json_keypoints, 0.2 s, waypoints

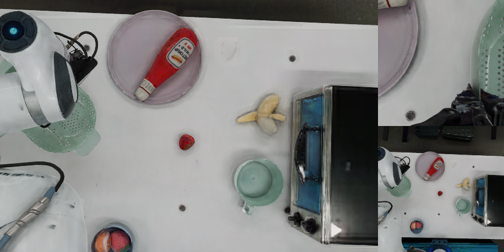R 653 299 123, -7 5 -100, -75 66 8, 3. Camera 509 28 1066, 4 -3 -100, 2 -100 3
{"arm": {"points": [660.6, 292.5, 242.6, 661.3, 291.0, 122.0, 643.8, 306.4, 124.0]}}

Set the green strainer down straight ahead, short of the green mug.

{"arm": {"points": [642.4, 261.5, 245.0, 642.6, 261.2, 124.6, 627.1, 274.4, 126.3]}}
